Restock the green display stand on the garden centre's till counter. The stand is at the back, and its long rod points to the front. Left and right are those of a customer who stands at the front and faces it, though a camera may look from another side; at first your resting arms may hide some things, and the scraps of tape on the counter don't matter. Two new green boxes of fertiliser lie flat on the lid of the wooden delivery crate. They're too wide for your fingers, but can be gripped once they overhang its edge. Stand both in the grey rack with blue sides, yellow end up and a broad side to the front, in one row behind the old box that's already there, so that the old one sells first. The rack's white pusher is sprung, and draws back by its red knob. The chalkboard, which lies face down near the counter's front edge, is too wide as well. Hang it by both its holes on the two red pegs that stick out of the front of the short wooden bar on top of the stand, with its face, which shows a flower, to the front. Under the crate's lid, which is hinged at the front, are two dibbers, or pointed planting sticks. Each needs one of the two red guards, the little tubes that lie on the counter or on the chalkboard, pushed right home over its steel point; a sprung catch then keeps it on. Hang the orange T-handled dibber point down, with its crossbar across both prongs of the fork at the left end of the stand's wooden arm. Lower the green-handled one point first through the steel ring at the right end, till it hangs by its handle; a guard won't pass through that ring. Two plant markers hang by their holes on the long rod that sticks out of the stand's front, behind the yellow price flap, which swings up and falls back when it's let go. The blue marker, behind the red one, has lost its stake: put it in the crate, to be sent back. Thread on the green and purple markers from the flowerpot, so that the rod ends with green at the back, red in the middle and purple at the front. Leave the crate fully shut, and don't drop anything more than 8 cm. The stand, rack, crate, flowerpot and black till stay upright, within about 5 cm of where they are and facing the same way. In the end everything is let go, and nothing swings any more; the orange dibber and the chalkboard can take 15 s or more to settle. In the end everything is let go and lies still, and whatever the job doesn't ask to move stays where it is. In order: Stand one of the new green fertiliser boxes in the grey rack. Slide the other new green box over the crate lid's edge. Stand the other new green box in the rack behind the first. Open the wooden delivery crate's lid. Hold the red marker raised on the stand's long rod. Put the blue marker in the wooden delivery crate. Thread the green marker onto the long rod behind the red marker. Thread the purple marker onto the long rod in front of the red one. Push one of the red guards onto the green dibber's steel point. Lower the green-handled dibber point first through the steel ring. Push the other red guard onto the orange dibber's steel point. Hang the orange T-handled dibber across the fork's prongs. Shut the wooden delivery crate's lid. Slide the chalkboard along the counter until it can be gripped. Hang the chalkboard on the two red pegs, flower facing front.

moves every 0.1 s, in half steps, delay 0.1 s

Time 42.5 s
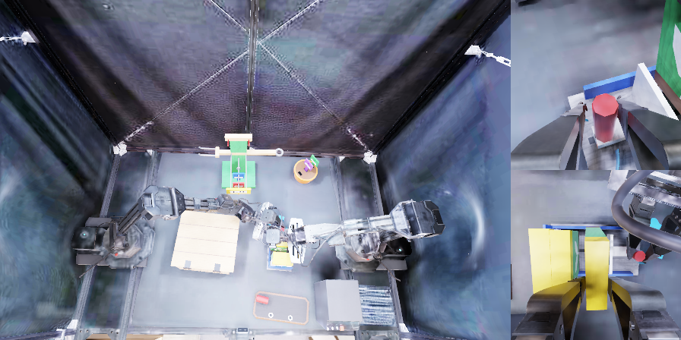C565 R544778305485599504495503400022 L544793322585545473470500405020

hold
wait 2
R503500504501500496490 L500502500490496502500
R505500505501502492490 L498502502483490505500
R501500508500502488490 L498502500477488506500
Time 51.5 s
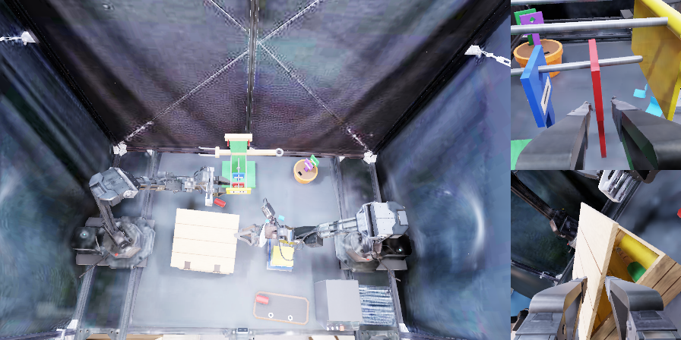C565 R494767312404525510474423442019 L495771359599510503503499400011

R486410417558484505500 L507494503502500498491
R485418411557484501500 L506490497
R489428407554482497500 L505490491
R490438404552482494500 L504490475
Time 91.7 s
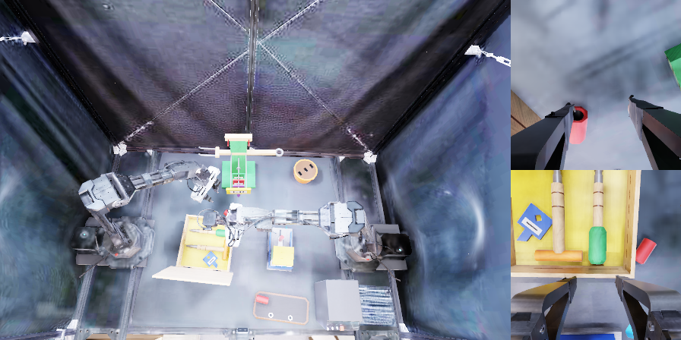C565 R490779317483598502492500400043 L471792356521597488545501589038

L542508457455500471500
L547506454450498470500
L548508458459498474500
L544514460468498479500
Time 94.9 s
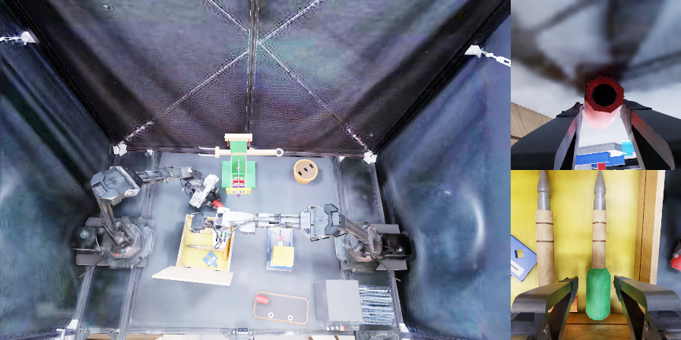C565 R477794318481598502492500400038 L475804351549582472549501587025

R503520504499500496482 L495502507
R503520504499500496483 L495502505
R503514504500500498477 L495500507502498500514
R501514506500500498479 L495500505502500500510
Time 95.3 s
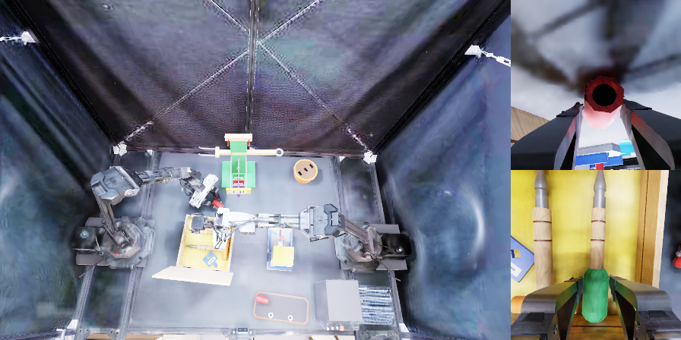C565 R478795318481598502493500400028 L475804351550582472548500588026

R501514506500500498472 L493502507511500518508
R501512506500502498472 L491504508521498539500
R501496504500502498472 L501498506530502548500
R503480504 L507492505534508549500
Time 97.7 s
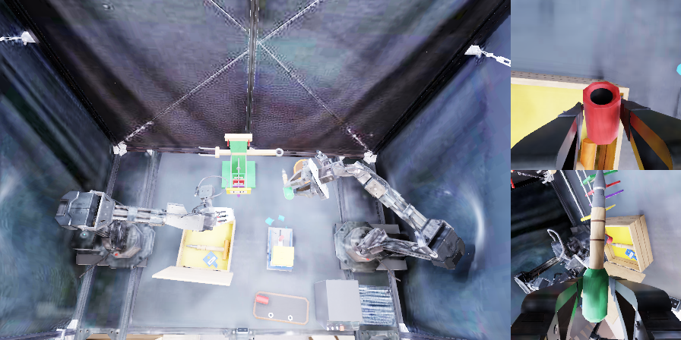C565 R537722343416554494450428547028 L484770330521589540596474507023

R495478632434562529490 L648504524562526508490
R487484640430558530490 L643508541564518506490
R482480647431554534490 L623522571564510510490
R478482650429552536490 L606528592564504510490
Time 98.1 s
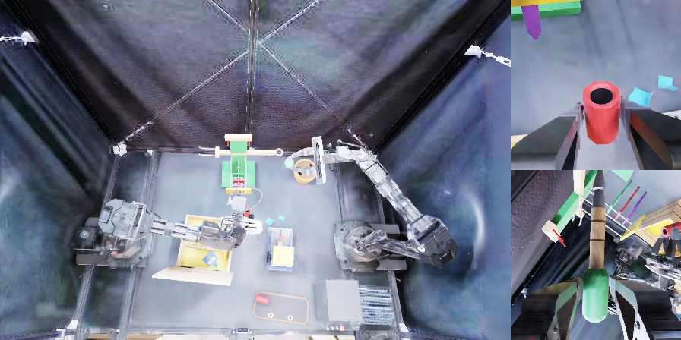C565 R537719366409541510487450586028 L509772334524571566597482484023

R469500647425548537490 L588534613565500512490
R461516642423542537490 L574536630562496510490
R471514592451524524490 L565536637562494508490
R482504541478510512490 L563536636562494506490
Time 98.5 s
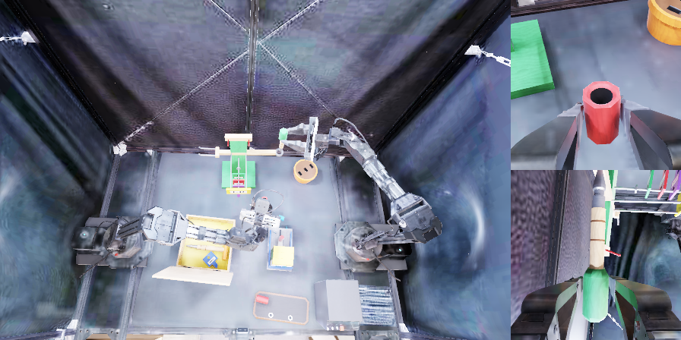C565 R532721392407529522522496598028 L526781355520540589598497480023

R492494511493502507490 L541516587541496503490
R493494505497500505490 L519498539520498501490
R494496503 L510484509510500498490
R494496503 L508484499506502497490
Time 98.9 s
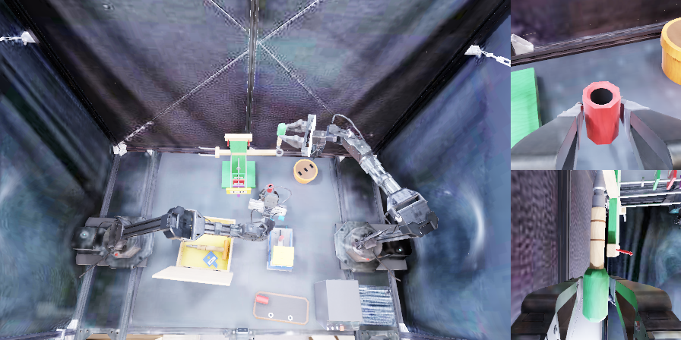C565 R532720393407528523523498597028 L530786367517525595598503482023

R496496501 L506486499
R496498501 L506486497
L506488497
L504490497
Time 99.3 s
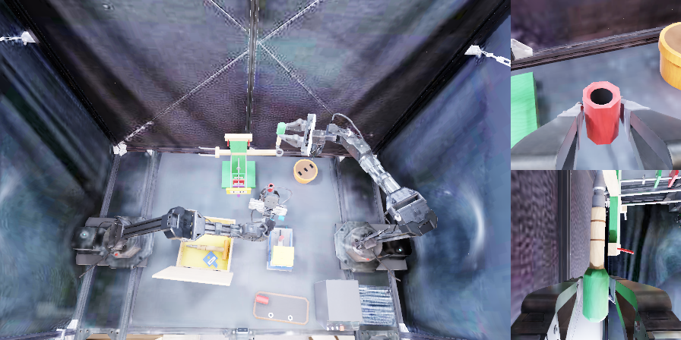C565 R532720394406527523523499597028 L531785367517524596598502482023

L502492498
L502494498
L502494498
L500496500
L500496500
L500496502
L500496502
L500496500
L500496500
L500496500
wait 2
L500496502
hold
R507506495498502500490 L504504522
R515514491496502503490 L509512543
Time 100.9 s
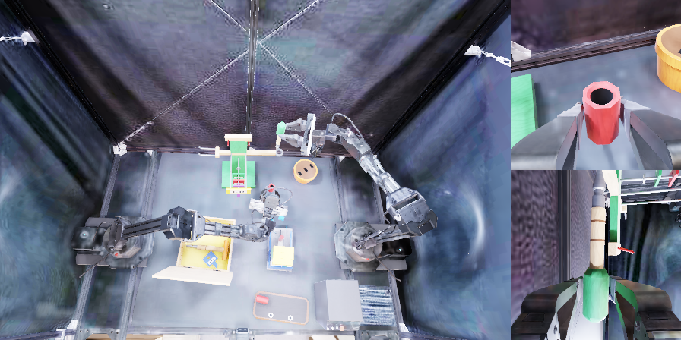C565 R532720394406527523523499597028 L531784367518523596598502481023

R518522489494502501490 L510522563
R523524490 L507536578
R520530497 L502544577499498508490
R516536499 L505542568499498508490
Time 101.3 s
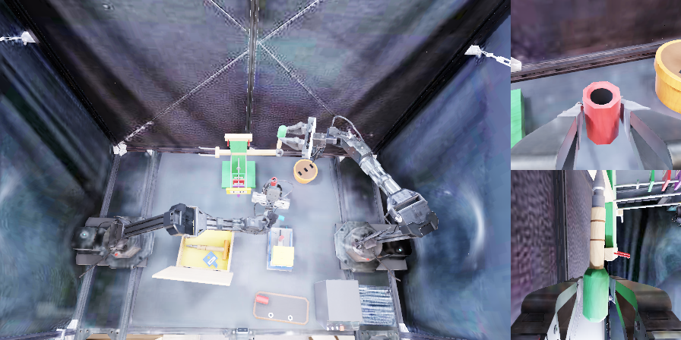C565 R533724392406527522523502597028 L534784377519523596598499481023

R511538502 L506534560499500506490
R508542501 L505532554499500506490
R508558501 L504528552499500506490
R509574503 L502526550499500506490
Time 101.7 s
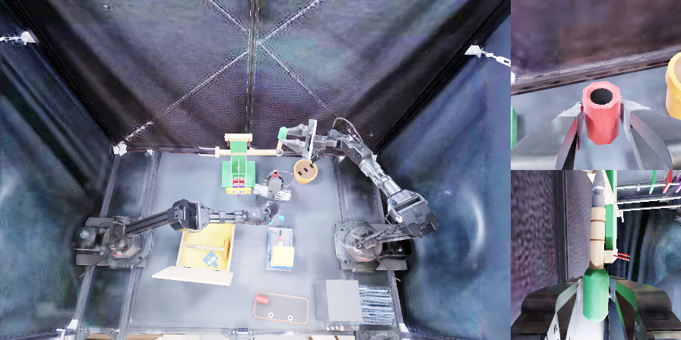C565 R533725392405523522523501597028 L536785384519523595598499481023

R509594503495502495490 L501526553499498506490
R509616503492502491490 L502528550499498506490
R509638503490500486490 L500528536499500506490
R509658505487500482490 L495530521
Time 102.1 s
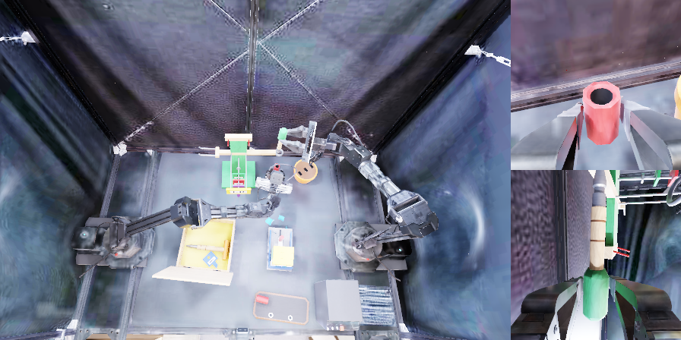C565 R533725391404515524524499597028 L537785392519523596598499481023

R511672504484500478490 L494528511499500506490
R500500500500500500490 L500500500500500500490
R500500500500500500490
R499472494509498503490
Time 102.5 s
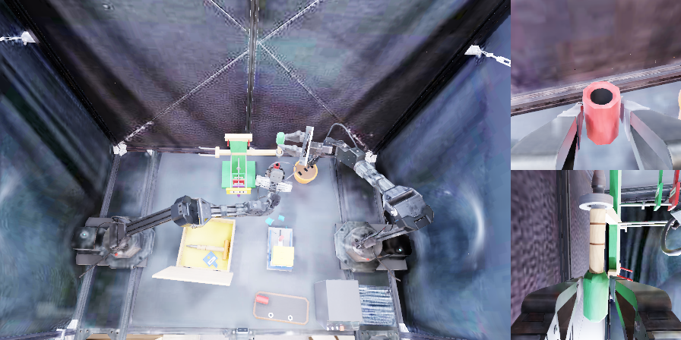C565 R533730393404516524524499597028 L537785393519523595598499481023

R501508496 L497504505
R500510498 L497504505
R500510498 L498502502
R502508498
R502508498
R502508498
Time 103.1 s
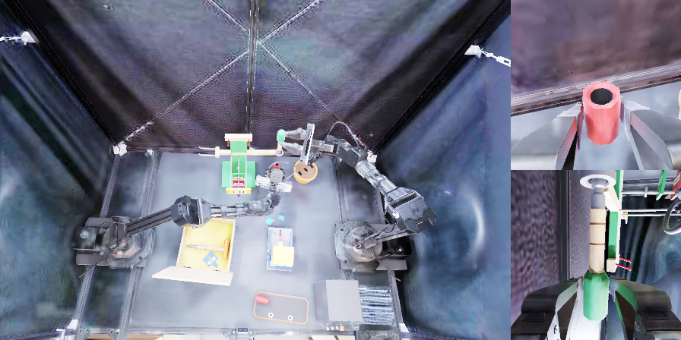C565 R533731393404517524524497597028 L537785393519523595598499481023

R502508498
R500506498
R500502500
hold
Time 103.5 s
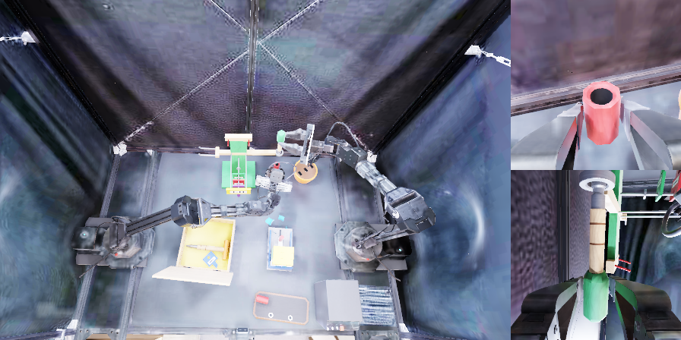C565 R533731392404517524524497597028 L537785393519523595598499481023

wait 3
R502500500500500502490 L498484502500500502490
R504498499501500506490 L496466503499500504490
R508498499501500508490 L495448505
R508498501501500508490 L495436507498500502490
R508496501499502508490 L495452507
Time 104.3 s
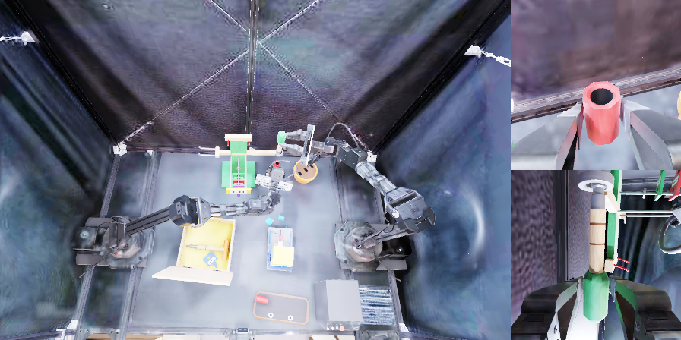C565 R534731392404514523523496597028 L537780393519524595598502480023

R509496503501502508490 L495472507
R506496501 L497486505
R504496501 L498490502
R503498504 L498490502
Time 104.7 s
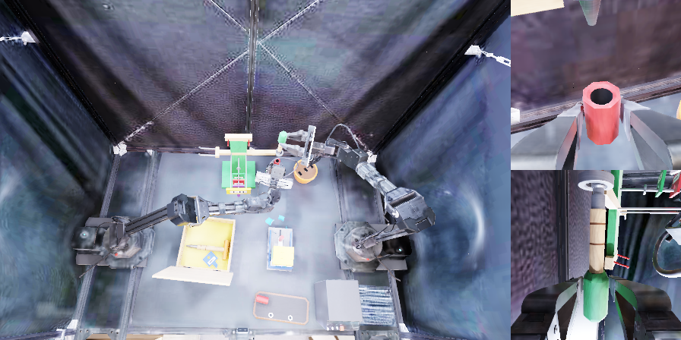C565 R534731392403511524523496597028 L537778393518524595598502480023

R502498502 L498490502
L499490504
L499494504
hold
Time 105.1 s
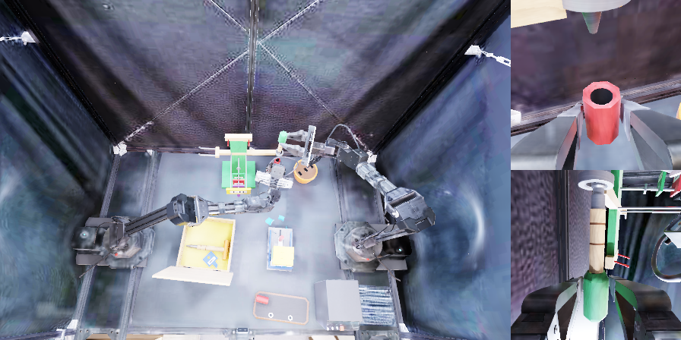C565 R534731392403510524524497597028 L537777394518524595598502481023

hold
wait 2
R502506502 L502504498
R502512502 L502508498
R500518502 L502512498
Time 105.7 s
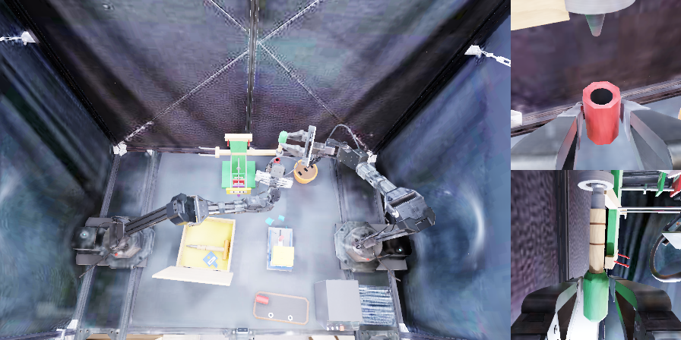C565 R534731392403510524524497597028 L536777394518524595598502481023

R501520504 L502514498
R501522504 L502520498
R503520504 L502524498
R503520504 L502530498
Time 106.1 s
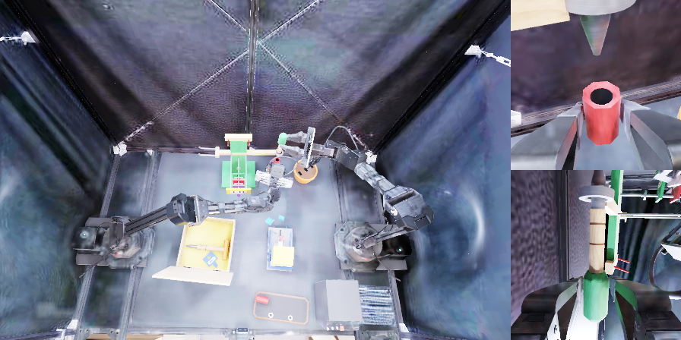C565 R534735392403510524524496597028 L537777394519524595598501481023

R502520502 L499534496
R500526500 L499538496
R500530502 L499542496
R500532502 L499542496
